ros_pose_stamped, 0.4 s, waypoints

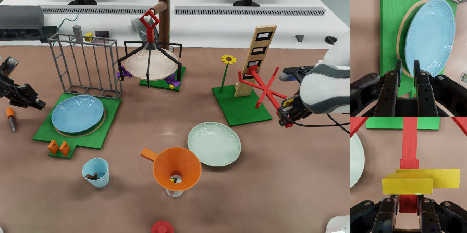R 326 -392 158, 14 5 -99, 22 -98 -1, 22. L 471 490 80, 1 -68 -74, -4 -74 68, 17. Camera -134 6 728, 65 -4 -76, -2 -100 3
right_pose: {position: {x: 0.3259, y: -0.3919, z: 0.1584}, orientation: {x: -0.991, y: -0.109, z: -0.072, w: 0.015}}
right_gripper: {position: 0.0224}
left_pose: {position: {x: 0.4712, y: 0.4896, z: 0.0804}, orientation: {x: 0.932, y: -0.017, z: 0.010, w: 0.363}}
left_gripper: {position: 0.0167}

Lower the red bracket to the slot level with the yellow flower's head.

right_pose: {position: {x: 0.3297, y: -0.3961, z: 0.1571}, orientation: {x: -0.990, y: -0.112, z: -0.082, w: 0.020}}
right_gripper: {position: 0.0002}
left_pose: {position: {x: 0.4710, y: 0.4895, z: 0.0805}, orientation: {x: 0.932, y: -0.017, z: 0.010, w: 0.363}}
left_gripper: {position: 0.0162}
